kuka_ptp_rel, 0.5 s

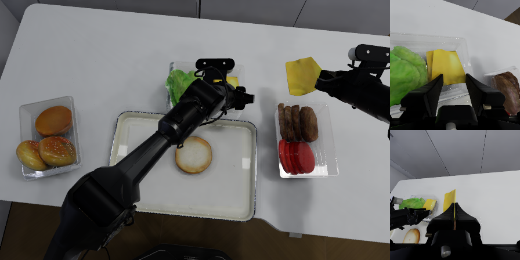R joints -3 106 -89 39 40 -30, 510 -245 185, 67 34 -66, 19 -94 -29, 1. L joints -35 134 -123 -1 49 -35, 495 -49 65, 46 -29 -84, -7 -95 29, 51. Camera 156 11 759, 33 3 -95, 11 -99 1

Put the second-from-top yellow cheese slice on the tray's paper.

R: GRIP(0.2)
L: PTP_REL {A1 -0.26, A2 2.22, A3 -3.43, A4 5.35, A5 1.58, A6 0.57}
L: GRIP(66.8)
